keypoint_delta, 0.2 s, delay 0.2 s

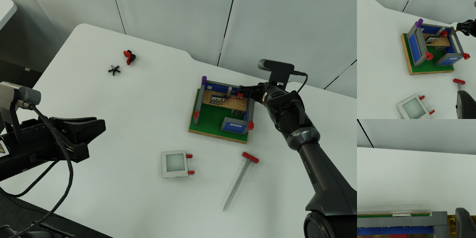R 257 607 361, 14 75 65, 98 1 -22, 12. L -151 374 151, 61 56 56, 79 -46 -40, 17. Camera 733, 0 92 40, 100 0 0

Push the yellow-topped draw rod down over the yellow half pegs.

R501507496512500498488500504 L500500500504498498497502502
